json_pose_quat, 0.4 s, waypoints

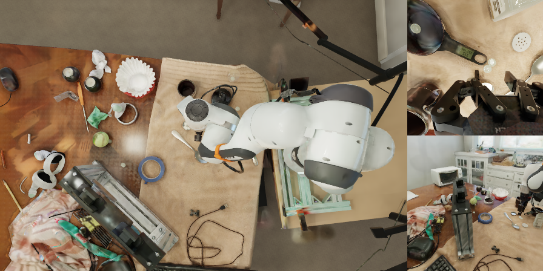R 411 -150 47, -1 2 -100, 18 98 2, 54. Camera 401 -13 1252, 0 -8 -100, -100 9 -1
{"arm": {"position": [0.411, -0.150, 0.047], "rotation": [0.004, -0.088, -0.996, -0.012], "gripper": 0.054}}

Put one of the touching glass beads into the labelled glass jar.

{"arm": {"position": [0.414, -0.153, 0.048], "rotation": [-0.003, -0.093, -0.996, 0.000]}}
